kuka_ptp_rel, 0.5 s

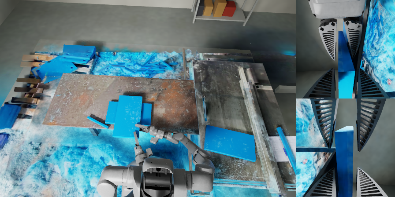R joints -24 -25 -61 -56 -75 35 -36, 461 154 45, 27 96 -10, 3 10 99, 51. L joints 84 1 36 -93 75 52 36, 388 166 43, 94 33 -11, -10 -4 -99, 55. Camera -118 47 1459, 53 2 -85, 6 -100 1

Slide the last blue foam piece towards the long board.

R: PTP_REL {A1 -4.97, A2 -11.54, A3 2.88, A4 -11.09, A5 2.15, A6 0.72, A7 0.13}
R: GRIP(51.1)
L: PTP_REL {A1 10.34, A2 5.40, A3 2.75, A4 -13.12, A5 2.64, A6 1.75, A7 -6.91}
L: GRIP(56.5)
